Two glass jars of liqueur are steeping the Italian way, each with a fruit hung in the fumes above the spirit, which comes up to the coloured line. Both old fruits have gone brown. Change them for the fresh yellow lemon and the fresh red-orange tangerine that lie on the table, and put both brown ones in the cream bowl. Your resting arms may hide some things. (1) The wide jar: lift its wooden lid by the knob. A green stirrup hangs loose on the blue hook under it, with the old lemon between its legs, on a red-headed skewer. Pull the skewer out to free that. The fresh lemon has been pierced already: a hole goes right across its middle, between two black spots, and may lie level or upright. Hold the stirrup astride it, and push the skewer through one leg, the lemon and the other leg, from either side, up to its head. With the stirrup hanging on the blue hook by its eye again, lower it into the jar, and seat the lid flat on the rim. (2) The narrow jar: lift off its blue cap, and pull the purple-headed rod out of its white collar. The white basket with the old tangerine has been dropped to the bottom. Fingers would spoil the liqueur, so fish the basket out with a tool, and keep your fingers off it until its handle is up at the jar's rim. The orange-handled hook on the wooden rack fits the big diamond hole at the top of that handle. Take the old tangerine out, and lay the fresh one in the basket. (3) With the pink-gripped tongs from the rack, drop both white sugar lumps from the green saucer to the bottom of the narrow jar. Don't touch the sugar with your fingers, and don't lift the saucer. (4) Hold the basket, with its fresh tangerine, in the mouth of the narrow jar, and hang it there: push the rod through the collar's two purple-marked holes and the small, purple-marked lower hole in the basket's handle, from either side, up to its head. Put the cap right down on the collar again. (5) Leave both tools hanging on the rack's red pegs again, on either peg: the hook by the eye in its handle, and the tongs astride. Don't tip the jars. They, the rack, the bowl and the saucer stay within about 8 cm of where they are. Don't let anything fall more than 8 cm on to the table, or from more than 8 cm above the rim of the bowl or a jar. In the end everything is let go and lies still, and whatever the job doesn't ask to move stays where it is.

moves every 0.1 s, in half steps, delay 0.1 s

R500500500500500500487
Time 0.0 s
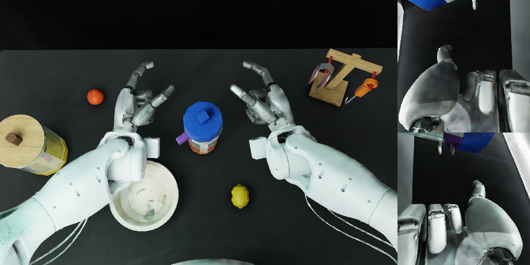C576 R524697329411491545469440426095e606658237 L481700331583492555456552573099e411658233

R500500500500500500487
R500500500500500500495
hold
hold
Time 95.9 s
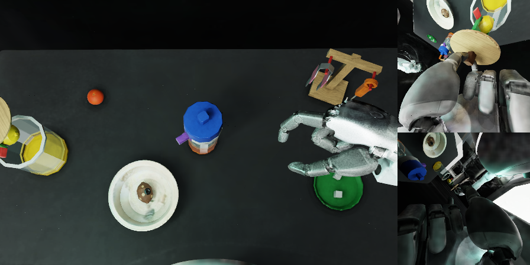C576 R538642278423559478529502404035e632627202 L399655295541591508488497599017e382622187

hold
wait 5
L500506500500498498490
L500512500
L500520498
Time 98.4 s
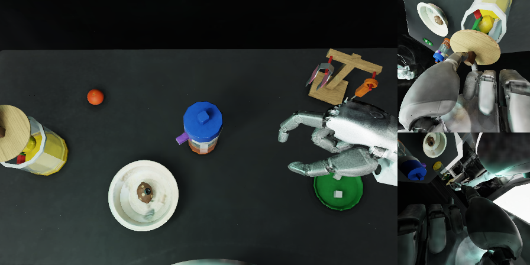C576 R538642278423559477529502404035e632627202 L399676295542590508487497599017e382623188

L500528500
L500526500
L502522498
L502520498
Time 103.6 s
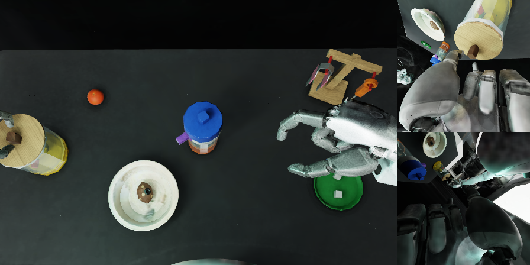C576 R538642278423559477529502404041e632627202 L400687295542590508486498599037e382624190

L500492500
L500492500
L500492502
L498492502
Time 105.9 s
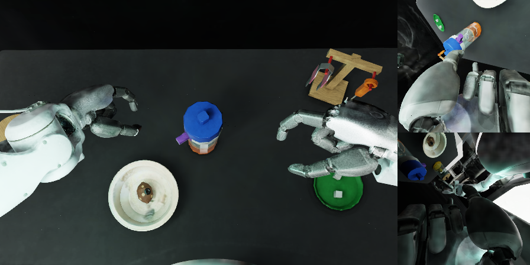C576 R538642278423559477529502404041e632627202 L468681302555583489475529592037e394607224

L502502492496498504500e506488504
hold
hold
hold
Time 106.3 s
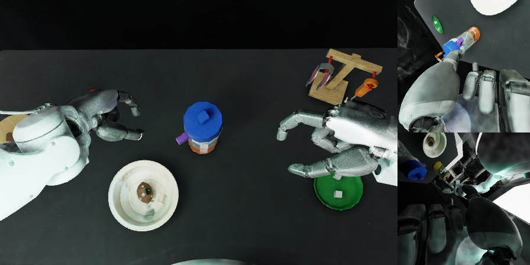C576 R538642278423559477529502404041e632627202 L469682300553584487472532591037e397603226

hold
L510502501e507494508
L532504500496496500500e526480528
L558510498492492501500e551464547
L570518494490488507500e576452559
L567526490489484511500e594446560
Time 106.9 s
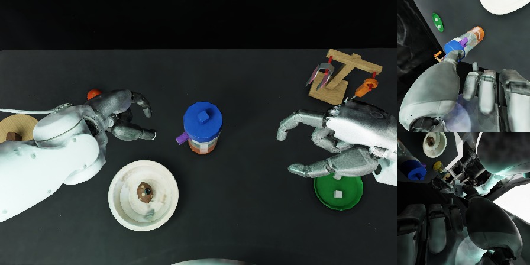C576 R538642278423559477529502404041e632627202 L477683300553584486467535588037e404598232

L553532487489480515500e603446553
L535532486493480520500e600454540
L521528489497484518500e582466527
L510518495499490512500e553480515
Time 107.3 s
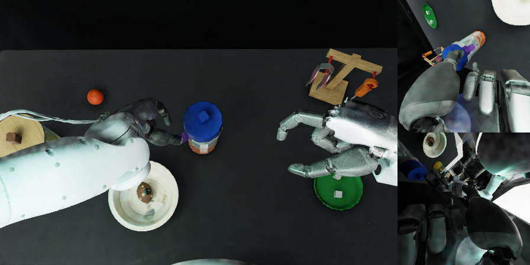C576 R538642278423559477529502404041e632627202 L487689298546588487453537580037e422589242

L502506498500496506500e522492505
hold
hold
hold
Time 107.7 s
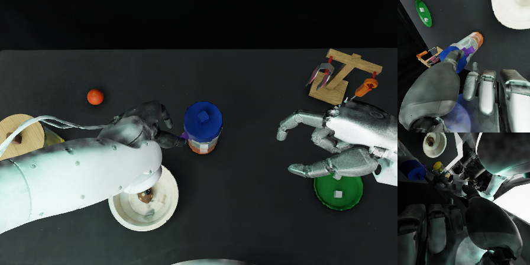C576 R538642278423559477529502404041e632627203 L488691297542590488447535577037e429586243

hold
R498504504e500502506
R487516517500498494500e494508528
R472534532503494488500e487516555
R455550543505490482500e477520579
R441562550505488476500e466518596
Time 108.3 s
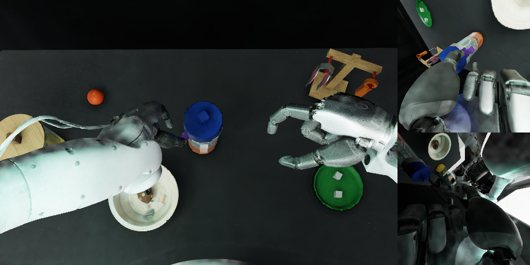C576 R534647283427565476532501405041e630629211 L488691297542590488447535577037e429586243

R429570552508486470500e451514607
R421574553510484465500e439506610
R419572551514484461500e427498608
R421566547518486461500e422490595
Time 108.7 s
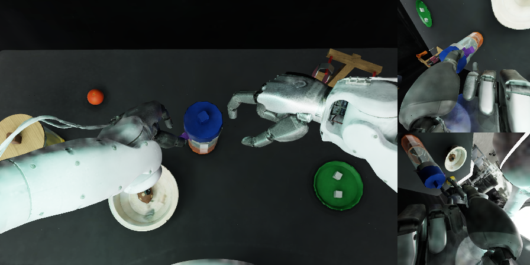C576 R520663294448581475541499409041e619631232 L488691297542590488447535577037e429586243

R429556542518486463500e423484581
R442544534518488467500e428482566
R456532527516492473500e443486545
R475518516511496485500e464490526
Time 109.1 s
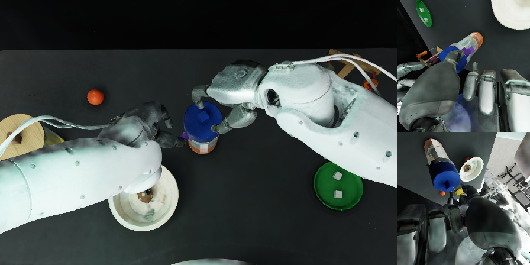C576 R506674303473595483549499413041e605629248 L488691297542590488447535577037e429586243

R490506505504498494500e487496509
hold
hold
hold
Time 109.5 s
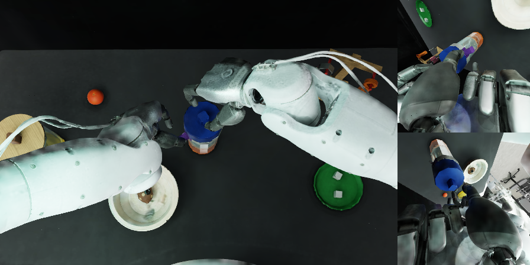C576 R504675304477596486550499414041e601628250 L488691297542590488447535577037e429587243

hold
R500506500 L504506498
R500512500 L506512498
R500520502 L510518497
R500524502500498500500 L512522497500498500500e547490511
R498526500 L514524497e555488511
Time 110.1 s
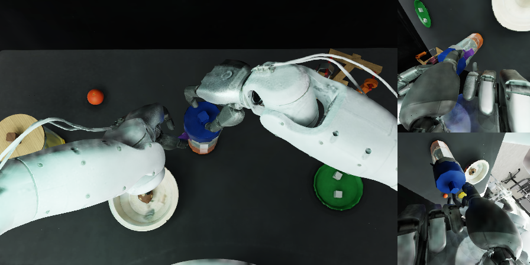C576 R504678304478596486550499414041e601629250 L489694297542590488446535577037e431588245

R498526500 L514524497502498500500
R500522500 L510520497
R500516500 L510514497e528498506
R498508498 L506508498e526494502
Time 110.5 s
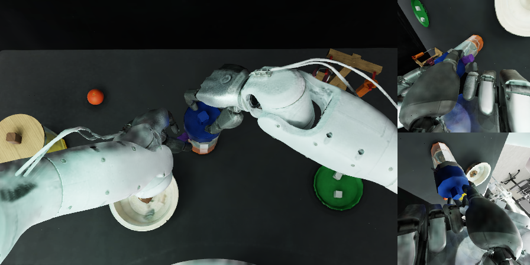C576 R504683305478596486551499414041e601631251 L491699296542590489445535576037e438587247

hold
R500500500500498500460 L500500502500500500463
R500500500500498500460 L502498502500500500463
R500498500500500500486 L502500500500500500488
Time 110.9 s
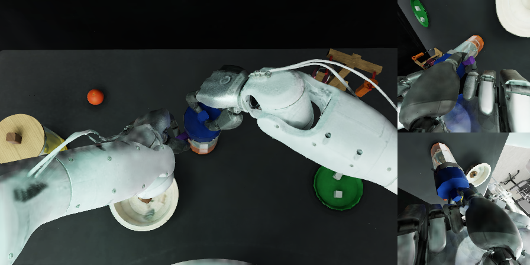C576 R504684305478596486551499414017e601631251 L492699296542590489445535576014e441587247

R500500500500500500486 L502500500500500500488
R500500500500498500486 L502500500500500500488
hold
hold
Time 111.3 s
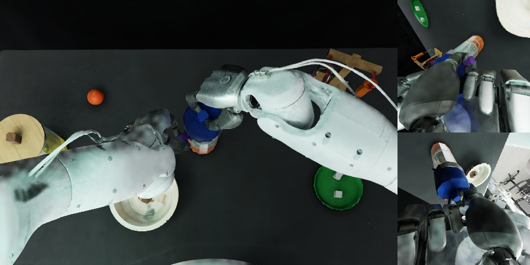C576 R504684305478596486552499414016e600631251 L492699296542590489445535576014e441587247

L490500493
L481500487
L475500484
L485500491
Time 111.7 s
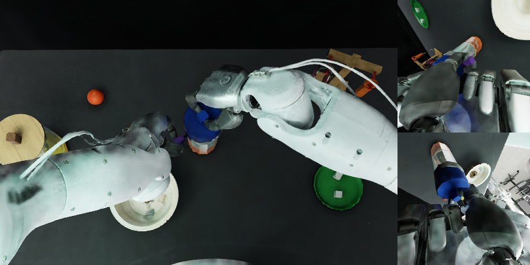C576 R504684304478596486552499415016e600631251 L489699294542590489445535576014e439586247

L485500491e508486493
L479500487e507484490
L475500484
L485500491
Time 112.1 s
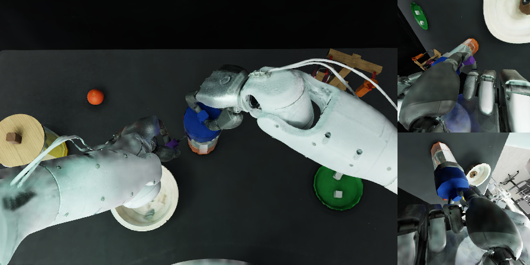C576 R504684304478596486552499415016e600631251 L485699292542590489445535576014e439584245

L485500491
L479500487
L475500484
L485500491
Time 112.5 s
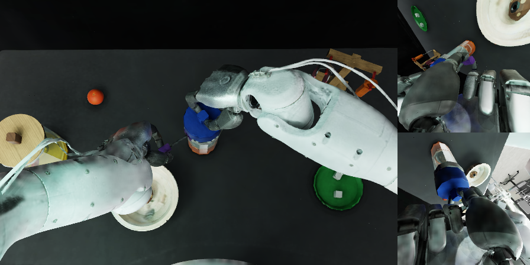C576 R504684304478596486552499415016e600631251 L481699289542590489445535576014e437583244

L485500491
L479500487
L475500484
L485498491
